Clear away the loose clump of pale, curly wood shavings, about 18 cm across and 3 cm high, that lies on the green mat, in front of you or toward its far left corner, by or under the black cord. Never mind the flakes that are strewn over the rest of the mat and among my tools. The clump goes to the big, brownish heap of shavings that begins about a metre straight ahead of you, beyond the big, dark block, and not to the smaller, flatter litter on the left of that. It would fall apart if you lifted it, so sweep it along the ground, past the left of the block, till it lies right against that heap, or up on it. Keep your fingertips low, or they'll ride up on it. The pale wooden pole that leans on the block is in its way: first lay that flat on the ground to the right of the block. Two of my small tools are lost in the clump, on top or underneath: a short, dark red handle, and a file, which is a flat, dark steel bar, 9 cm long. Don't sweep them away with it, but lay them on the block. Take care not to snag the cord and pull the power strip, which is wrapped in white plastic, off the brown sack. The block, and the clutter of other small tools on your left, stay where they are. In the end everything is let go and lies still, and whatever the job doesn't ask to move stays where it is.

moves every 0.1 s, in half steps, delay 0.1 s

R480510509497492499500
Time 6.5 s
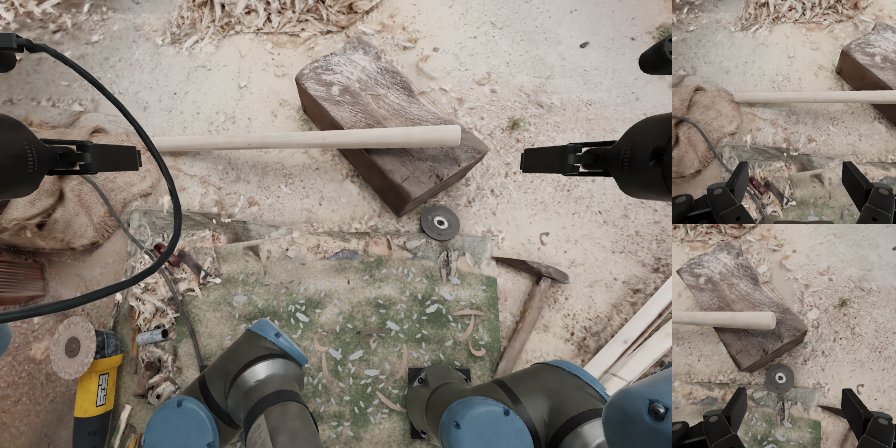C574 R571586299500589545600500501088 L426585299499588547600501499088

R461522520496484495500
R425542538492470493500
R405552547490462492500
R387562556487456491500
R385564556486454489500
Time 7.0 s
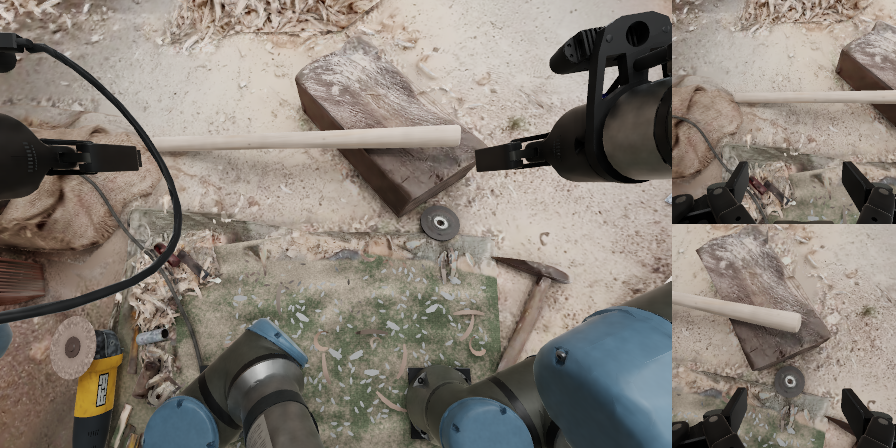C574 R557594306496592540598496520088 L426585299499588547600501499088

R384564559488452488500
R384562559488452488500
R382562560486452489500
R382562560486454489500
R382564560486454489500
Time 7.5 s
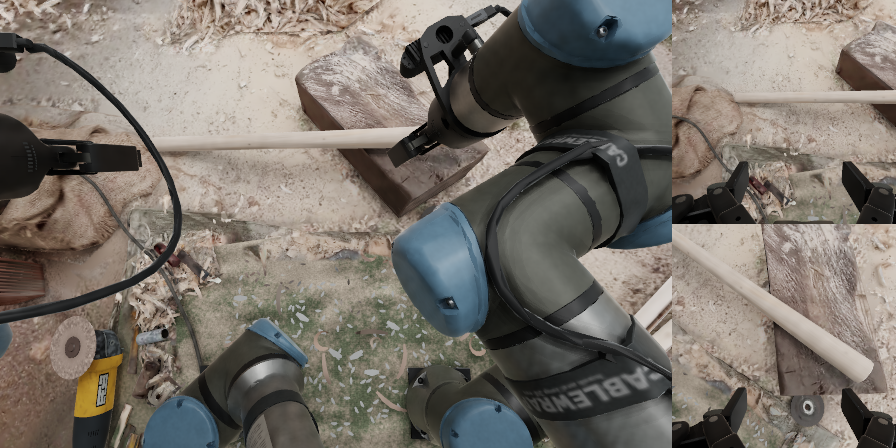C574 R531608319492596527583491555088 L426585299499588547600501499088

R383564557489454490500
R381562558489452490500
R383562557487452491500
R382564560486452489500
R384566559486454489500
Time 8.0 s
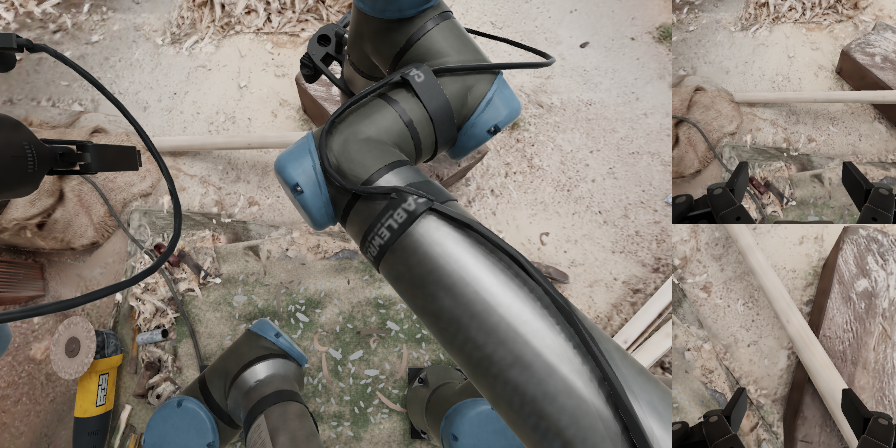C574 R505623332492599515557492582088 L426585299499588547600501499088

R384566559488452488500
R383564557486452489500
R400556550489458490500
R415546541490468492500
R443534528493478494500
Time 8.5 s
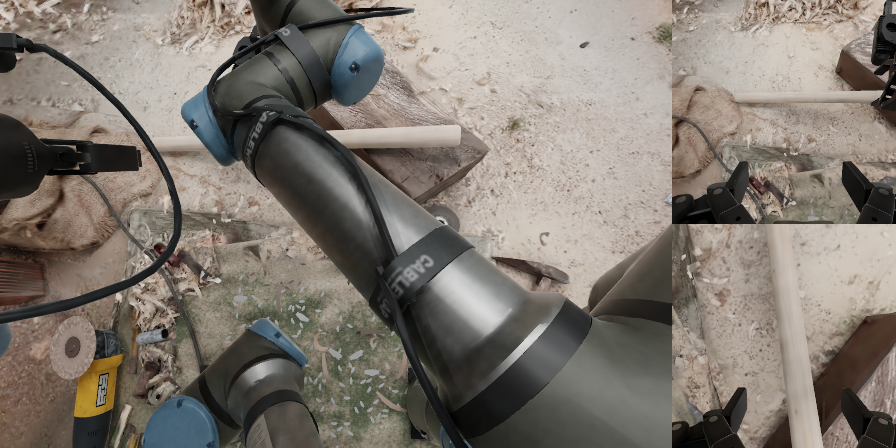C574 R480636345498600503524498597088 L426585299499588547600501499088

R457524522494482496500
R478514510497490499500
R489506505
hold
hold
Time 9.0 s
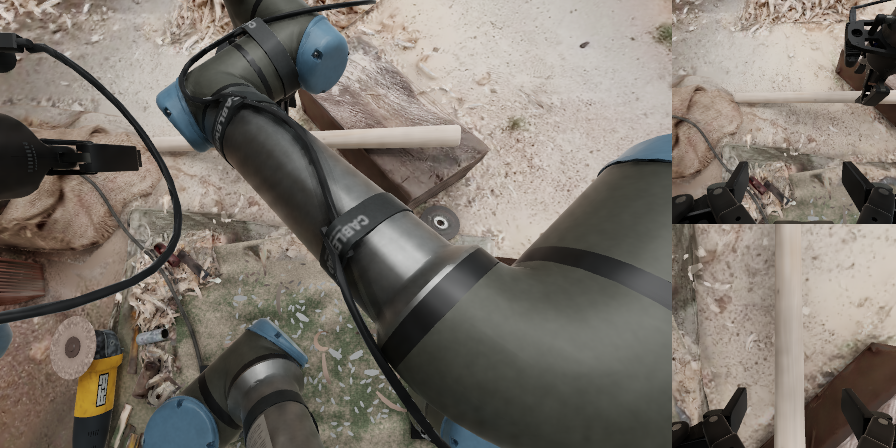C574 R473640348500600500514500599088 L426585299499588547600501499088

hold
R499522498500500500479
R498544496500500500479
R499562494500500500479
R499562494500500500494
R500556496
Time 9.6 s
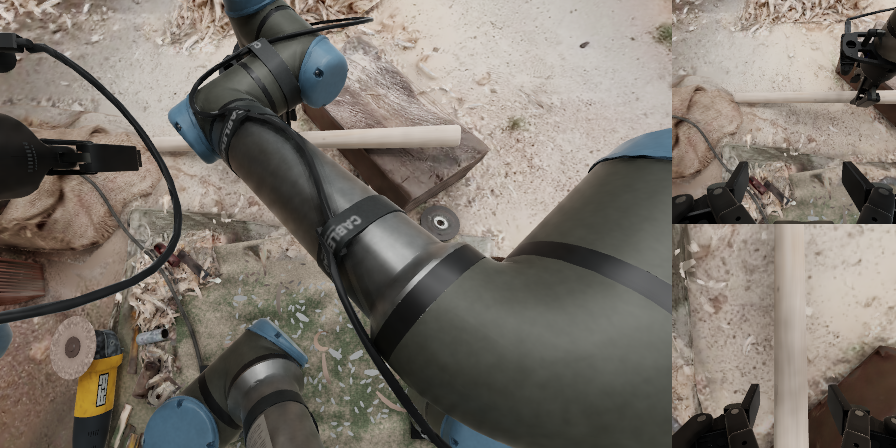C574 R473648347500600500514500599067 L426585299499588547600501499088

R500552496
R499532498499500498460
R499516498499500498460
R498502501500500500460
R500500500500500500460
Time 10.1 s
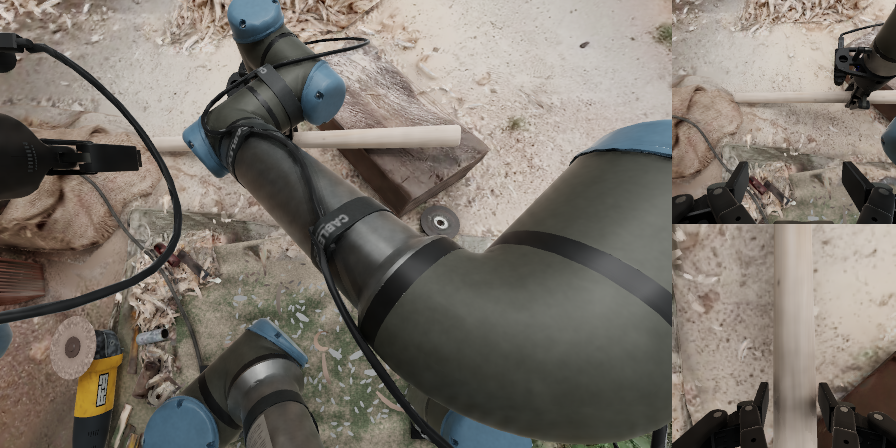C574 R473656347500600500514500599045 L426585299499588547600501499088

R500500500500500500463
R502500499500500500463
R503468503502500505463
R505438506502500510490
R509396511504500518490
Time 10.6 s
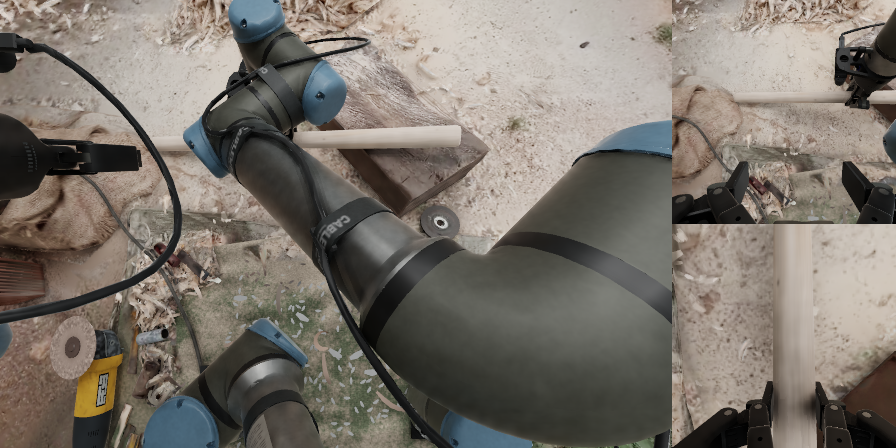C574 R473653347499600500514500599039 L426585299499588547600501499088

R508380514503500521490
R510392513504500518490
R507414510502500514490
R504456505501500508490
R501476502
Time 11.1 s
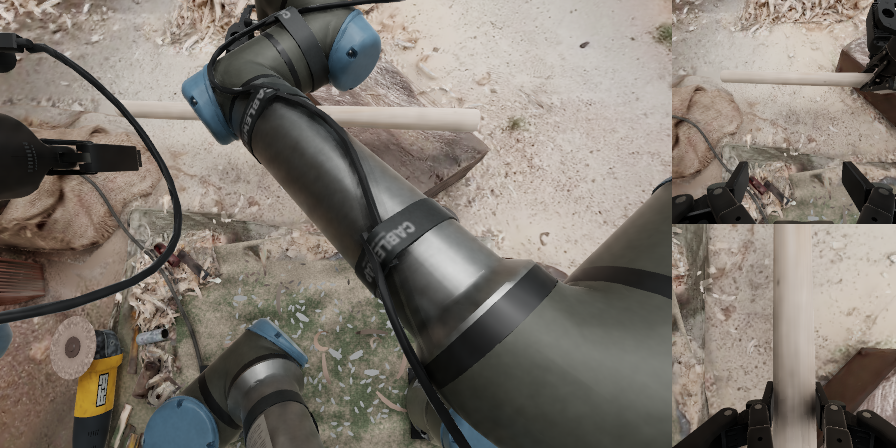C574 R475633349486599502514500599039 L426585299499588547600501499088

R500494500
R500494500
R501496502
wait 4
R529496506501506502490
R558494511501512502490
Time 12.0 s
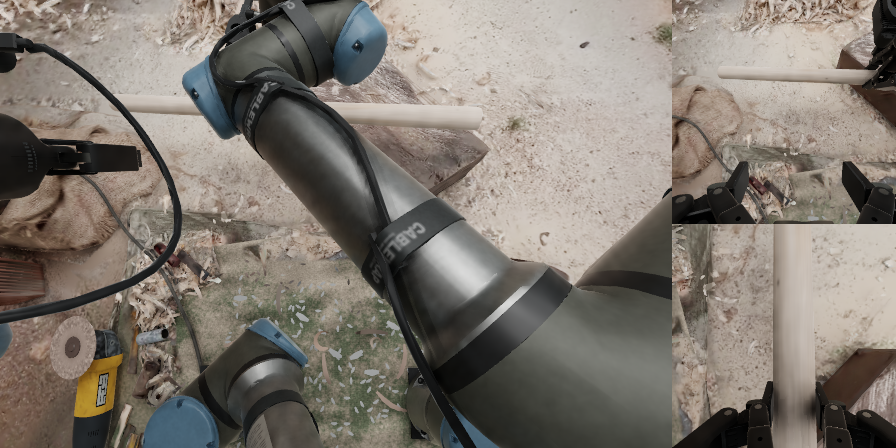C574 R476631350485599502514500599039 L426585299499588547600501499088

R605492518502522504490
R624492523502526504490
R644490527502530504490
R642490528502530504490
R645490529502530504490
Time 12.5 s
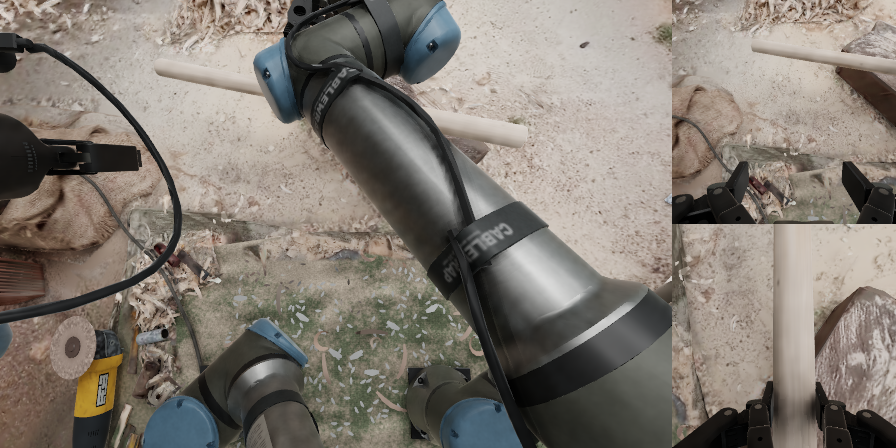C574 R500629354483598506532499595039 L426585299499588547600501499088

R645492529504530505490
R645492529504530505490
R644492527502530505490
R642490528502530504490
R642490528502530504490
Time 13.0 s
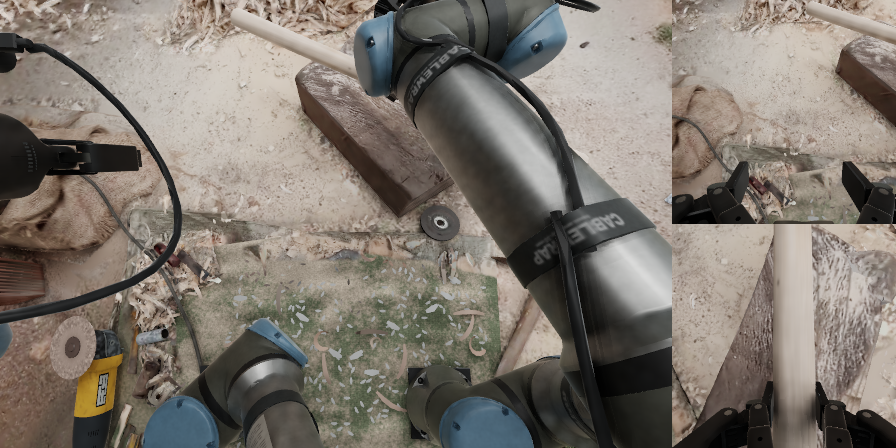C574 R533626361482597513553499585039 L426585299499588547600501499088

R643492530502532504490 L496530491495490498460
R644494531502532504490 L491560484489480496460
R643500534502536504490 L485608472482466490461
R641504539502538504490 L482628464480460489476
R641510544500542504490 L479648459475454487491
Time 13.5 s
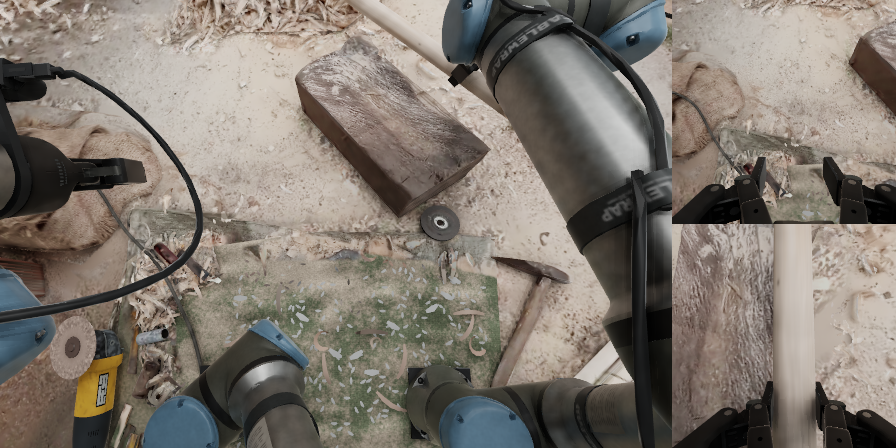C574 R565624368483597519573499569039 L424597296497592540599498513053

R639514549499544503490 L479646459475454489500
R637520554498550501490 L480648461475454487500
R634524558497554499490 L480648461475454489500
R631534561497556499490 L480648461475454487500
R627542563497556499490 L479648459475452487500
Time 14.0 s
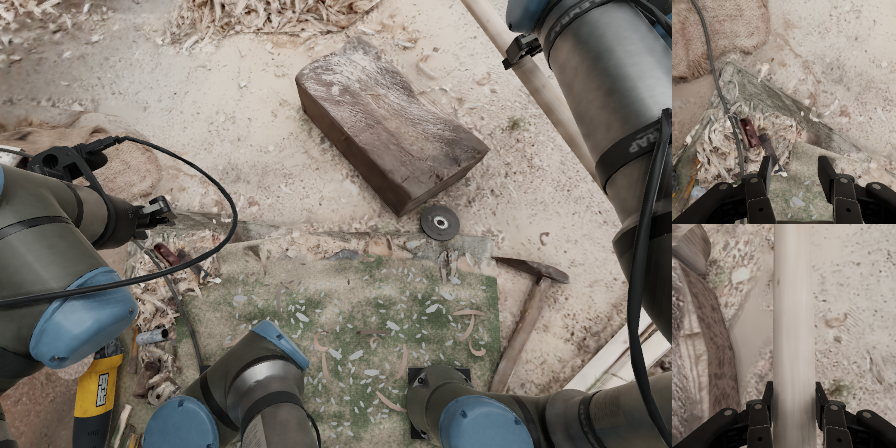C574 R596627380490597524593500537039 L419631287494598520587495548048

R616568562498552501490 L480640461477456488500
R603588559498548501490 L481634463478458490500
R571618545498534501490 L488600473483468492500
R544632535499522498490 L491570480486476493500
R517624519499508498490 L496530491494490496500
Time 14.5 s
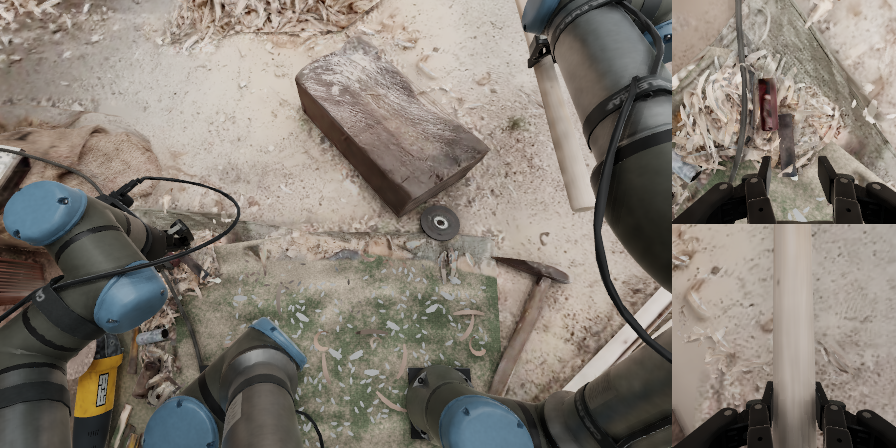C574 R619644393499597525600500502039 L416659279499600502568499574048

R507606510 L498514495
R501560502
R500530500
R499506498
R499506498
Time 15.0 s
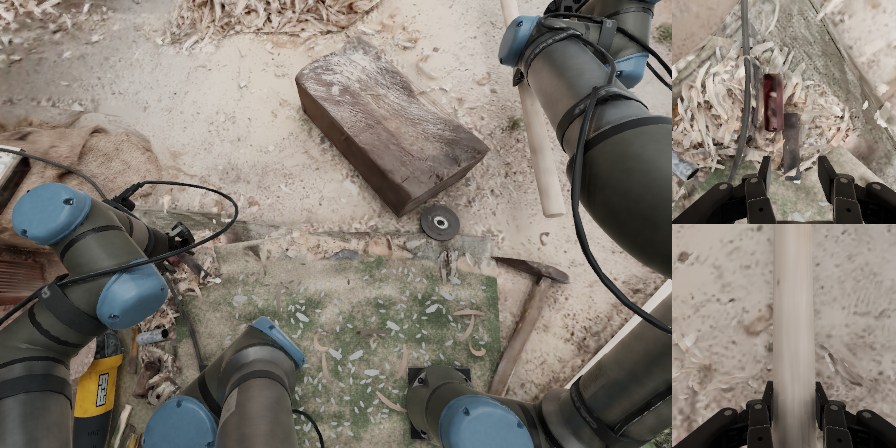C574 R620660395500597525600500499039 L415662278500600500566500575048

R499506498
R500504500
hold
hold
hold
hold
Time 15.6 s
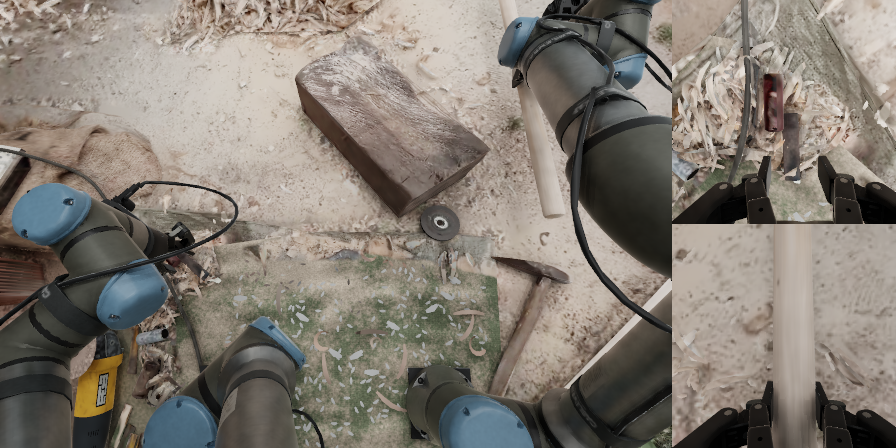C574 R620661395500597525600500499039 L415662278500600500566500575048

R500524500 L500522500499498503500
R500548500 L502546499
R499568498 L503556497
R499566498 L501546497498500501500
R499564498 L499534498
R500560500 L500532500
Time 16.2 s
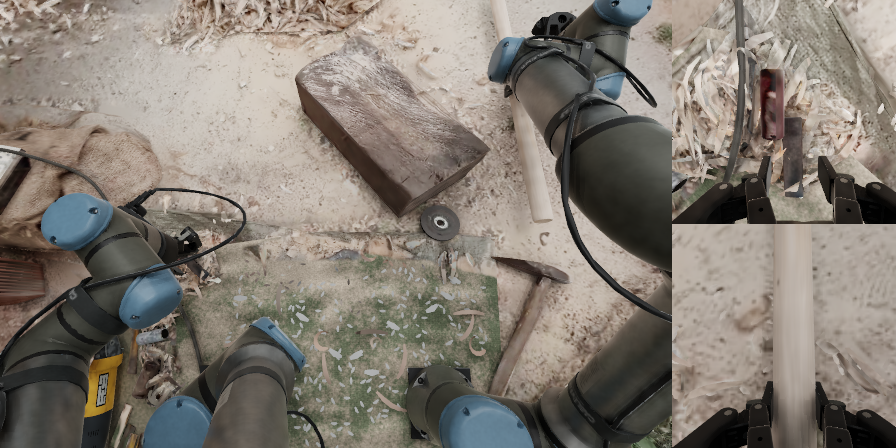C574 R620672394500597525600500499039 L415670278499600500565501576048

R500538500500500500540 L502520499498500501460
R500518500500500500540 L500510500498500501460
R499502498500500500540 L500500500500500500460
R499502498500500500540 L500500500500500500467
R499502498500500500530 L500500500500500500479
